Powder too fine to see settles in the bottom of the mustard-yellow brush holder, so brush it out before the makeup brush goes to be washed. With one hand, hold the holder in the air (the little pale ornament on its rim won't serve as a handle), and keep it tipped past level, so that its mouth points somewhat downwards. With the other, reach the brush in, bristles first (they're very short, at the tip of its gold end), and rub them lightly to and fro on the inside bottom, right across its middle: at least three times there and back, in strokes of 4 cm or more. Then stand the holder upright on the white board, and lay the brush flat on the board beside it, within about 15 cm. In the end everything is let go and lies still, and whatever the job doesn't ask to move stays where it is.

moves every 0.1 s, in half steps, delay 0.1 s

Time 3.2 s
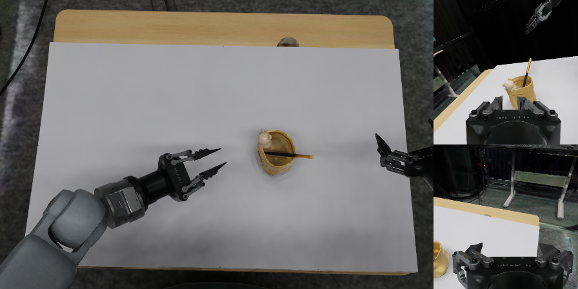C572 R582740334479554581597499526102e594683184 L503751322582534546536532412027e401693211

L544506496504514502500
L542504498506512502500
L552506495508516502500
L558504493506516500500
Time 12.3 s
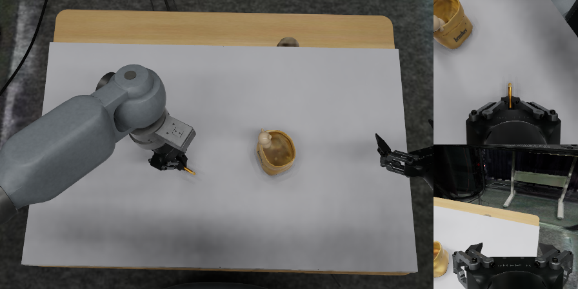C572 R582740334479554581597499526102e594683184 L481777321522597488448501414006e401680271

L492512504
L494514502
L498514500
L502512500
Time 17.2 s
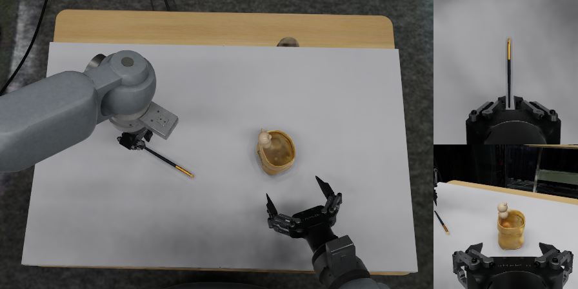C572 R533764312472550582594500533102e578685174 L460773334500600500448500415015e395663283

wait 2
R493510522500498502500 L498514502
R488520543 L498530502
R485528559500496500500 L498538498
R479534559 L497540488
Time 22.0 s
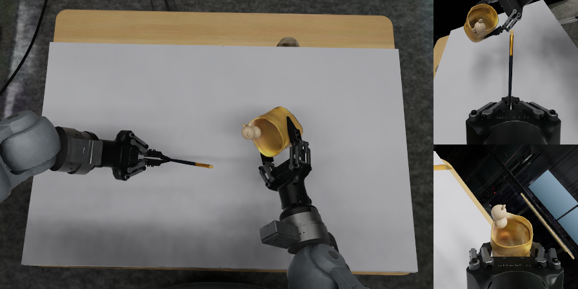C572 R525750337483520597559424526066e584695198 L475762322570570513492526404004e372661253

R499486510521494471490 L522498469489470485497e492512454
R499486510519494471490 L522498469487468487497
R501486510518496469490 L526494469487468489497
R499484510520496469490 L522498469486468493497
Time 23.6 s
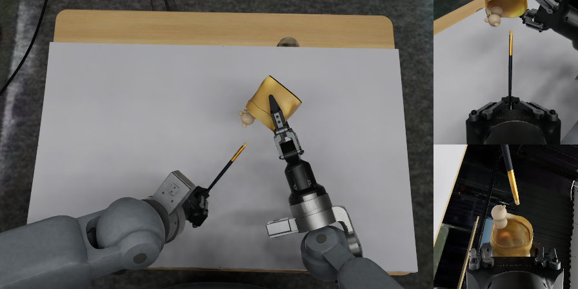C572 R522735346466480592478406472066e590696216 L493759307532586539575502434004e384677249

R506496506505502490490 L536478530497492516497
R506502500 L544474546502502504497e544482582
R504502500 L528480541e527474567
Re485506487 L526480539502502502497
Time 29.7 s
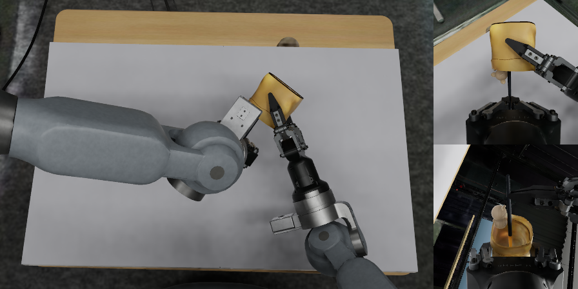C572 R523734347465479591472409469066e584698212 L511747327521590538578508438004e411642304

L523498485504514506497
L506496500502502500497
L487496515500492496497
L471494527498482492497
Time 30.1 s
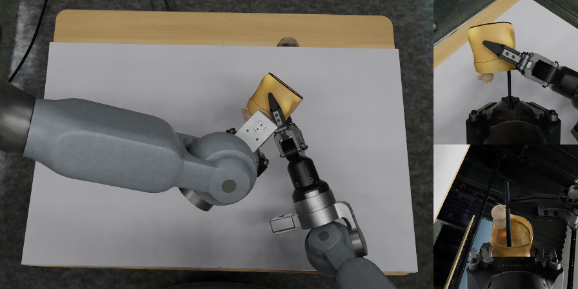C572 R523734347465479591472409468066e584698212 L514747325521590538573511433004e414641305

L464494534495476490497
L469494530497480490497
L479496523498484492497
L500498506500496498497
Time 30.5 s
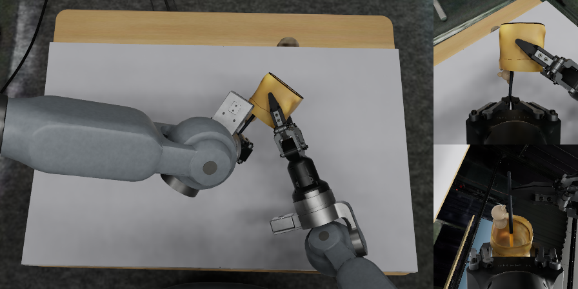C572 R523734347465479591472409468066e584698212 L507746330521590538582505443004e408641303

L516500493502506502497
L525502485504512504497
L523500485504514504497
L523500485502512504497
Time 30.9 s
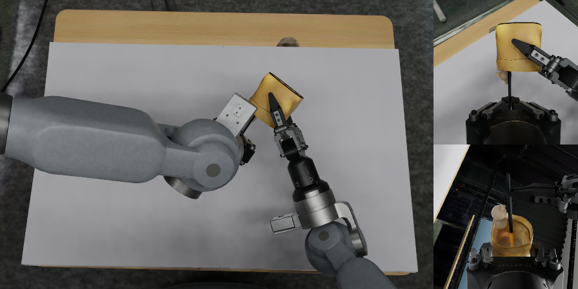C572 R523734347465479591472409468066e584698212 L509746329521590539580507440004e410641304

L517500487502508504497
L514498493502506502497
L512498495502506502497
L514498495502508502497
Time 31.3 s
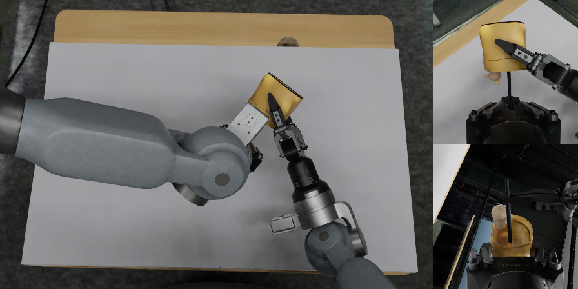C572 R522734347465479591472409468066e584698212 L512747326521590538576509436004e413642305

L514498495504508502497
L510498497e516488509
L506496500e512488509
L504496502
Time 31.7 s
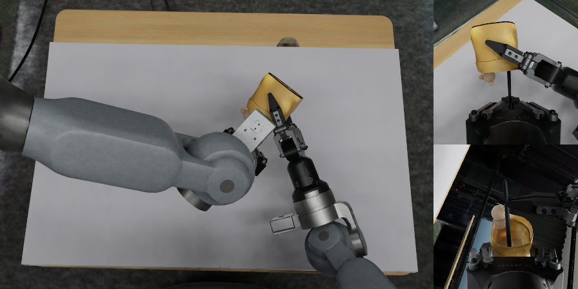C572 R522734347465479591472409468066e584698212 L514747325522590538573511433004e415641306

L504496502
L504496502
L504496502
L504496502
L504496502
L502496502
L502498502
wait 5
R502498504 L485510485
R504496506 L470520465
R508494510 L455534446
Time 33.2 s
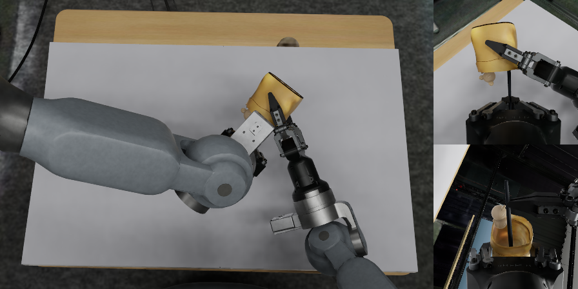C572 R523734347465479591472409469066e584698212 L513747325523589540573512433004e414640306

R515490515 L449544433494502504497
R515486517 L453540438494500504497
R515490515496500506490 L455538440
R513494513491500510490 L451540436e462532470
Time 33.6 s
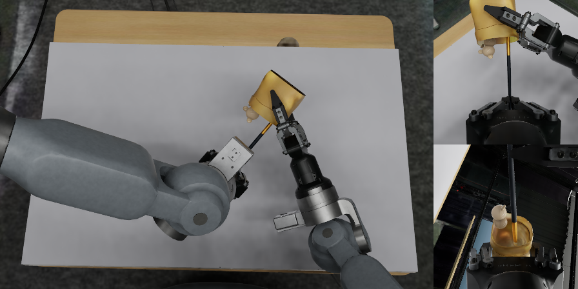C572 R524733348464480591473409470066e585698212 L505752316523589540573512433004e409643303

R512496509492502508490e497500490 L457536444e469528474
R508506502487502515490e495500482 L464526460492494502497
R506520498477502521490 L467516478490488503497
R504520494473500523490 L461516482486486505497
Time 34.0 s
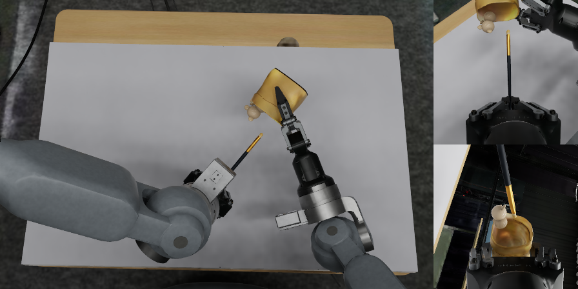C572 R525736349466487593482404480066e586697210 L499756309521590539575511435004e404647299

R504518494473500523490 L465514484488486503497
R504516494475502523490 L463514488488484503497
R500516492475502525490 L463516486488484503497
R500518492473500525490 L466518492488486503498
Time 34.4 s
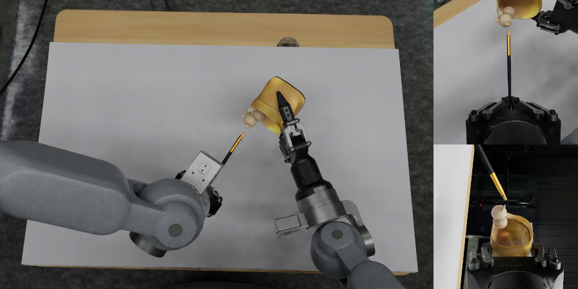C572 R525741347467501594500400501066e586696206 L493757309517592534582507443004e400646297

R500518494473500523490 L464522492488484505497
R502516494475502523490 L468524500488484505497e485514483
R502518494475502523490 L472526501488484503498e487516485
R500520494473500523490 L476528507488484503498
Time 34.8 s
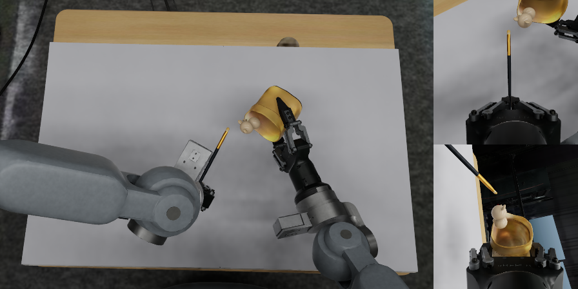C572 R524746345466513593516403519066e587695203 L488759309513594530587504450004e398647295

R500516494475500525490 L484528509488486503498
R502516494475502523490 L491526510488486503497
R502522494473502523490 L495528510486484503498
R500518496475500525490 L499528510488484503497
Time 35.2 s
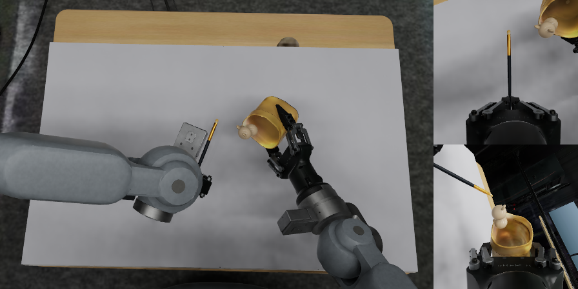C572 R522753342462527588535416541066e587695201 L486764314508597524592502461004e399648295

R502518496475500523490 L501526512488486503498
R504520496473502523490 L502528508488486503497
R502516498473502523490 L505528512488484503497
R502516500475500523490 L504528506488484505497
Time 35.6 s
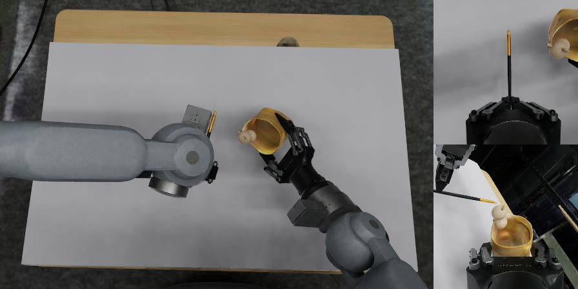C572 R521759339456538581549435557066e587695201 L488767318506598518596500471004e403651297

R502516504475500523490 L502526508488484505497
R504520504475502523490 L506528504488486503497e524528497
R504522502475502523490 L504530506488486503497e524530497
R504524502473502523490 L508532500486484503497
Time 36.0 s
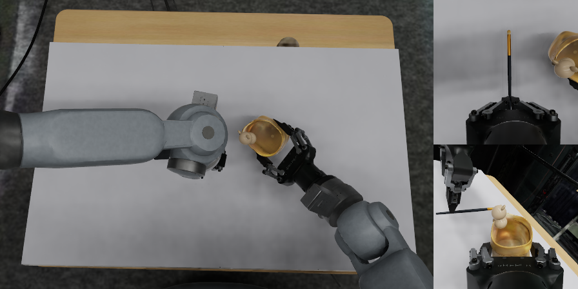C572 R520763338449544574558454567066e587695203 L491770322503599513598499481004e408654298

R506524504473502521490 L508530502488484503497
R504522506473502523490 L506532500488484503498
R504524506473502523490 L504534496488484505498
R508522508477502521490 L504530492490488505497
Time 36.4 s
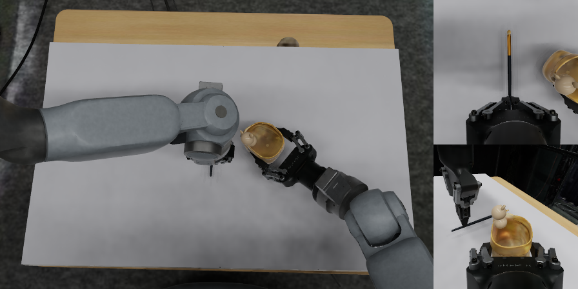C572 R519769336439549563564484575066e586697208 L495775324502600506600499493004e415658298

R508520508479502519490 L501524488492492502498
R506520508487502511490 L493524488494496502498
R506516510 L493528486
R502508508 L495524484
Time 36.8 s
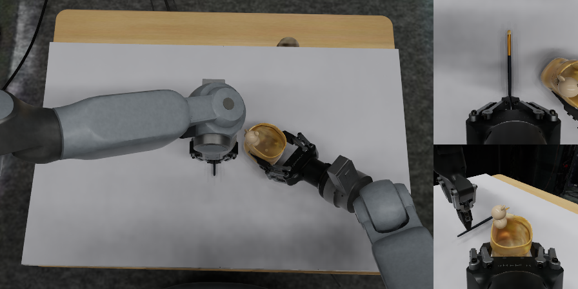C572 R520774336435550557566500575066e584698213 L496778325500600503600500498004e419660298

R502504506 L493520482
R502504504500500500536 L493514484496500500520
R504502502500500500536 L493510482496500500520
R512494493500500500531 L493500482496500502515
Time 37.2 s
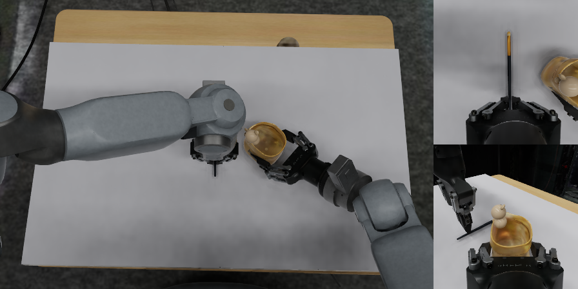C572 R520775336435550557566500575079e584698213 L496780326501600503600499499013e419661298

R519486487500500500513 L493492482
R541470470 L495462486496500500524e478496495
R556456457 L494434492498500500523e470486498
R560438455 L500424492498502498515
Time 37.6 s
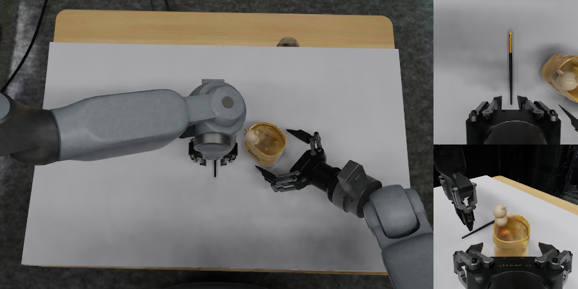C572 R525770332434549557566500575101e588696209 L495774324499600502600501499036e417660298

R554426457 L503424490
R535424474 L500440492
R517434487 L498458492
R506460498 L495482490
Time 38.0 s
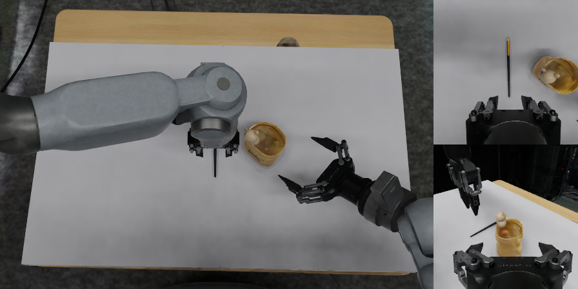C572 R534757325435550557566500575101e596689199 L496760324501600502600499498045e413655299

R504486500 L496496494
L494502492
L494504492
R504500502 L494504492
R504500502 L494504492
L494504492
L494504492
L496502494
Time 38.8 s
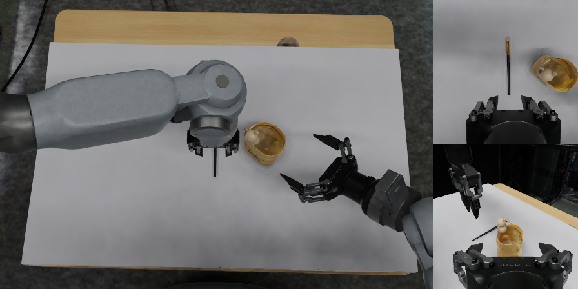C572 R534754324434550557566500575101e598688198 L496758324501600502600499498045e412654299

L498502496
L498502496
L498502496
hold
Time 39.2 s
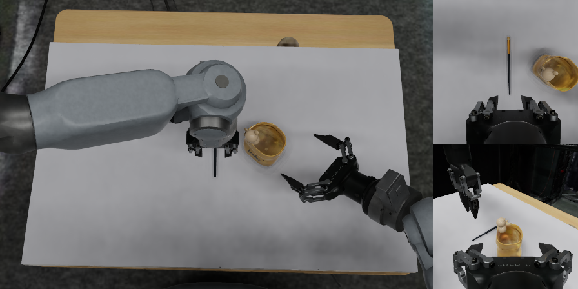C572 R534754324434550557566500575101e598688198 L495758323501600501600499498045e412654299

hold
hold
hold
hold
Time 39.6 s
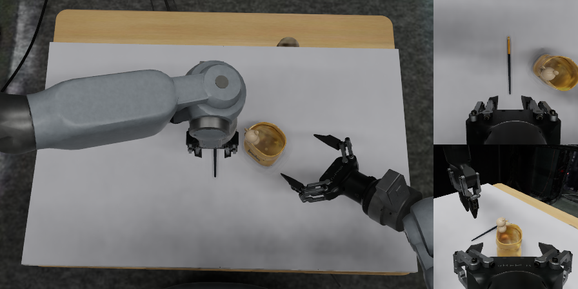C572 R534754324434550557566500575101e598688198 L495759323500600501600500498045e412654299

hold
hold
hold
hold
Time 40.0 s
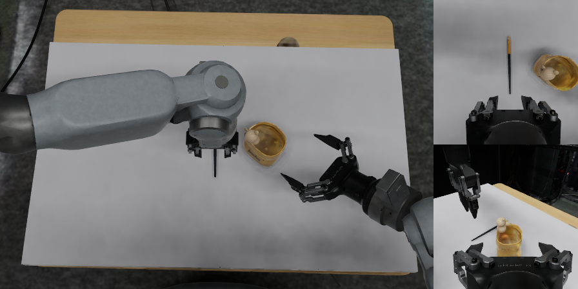C572 R534754324434550557566500575101e598688198 L495759323500600501600500498045e412654299

done
